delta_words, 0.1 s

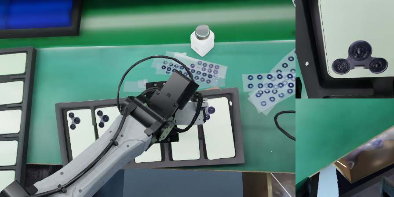R 317 714 10, 9 99 -14, 82 -15 -55, 75. L -63 690 167, -2 94 34, 3 34 -94, 98. Camera 770, -14 95 27, 99 15 0

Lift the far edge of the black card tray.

R left 47 down 3 away 63 tipnear 4 cw 19 tipleft 6 close 1 L left 4 away 4 ccw 1
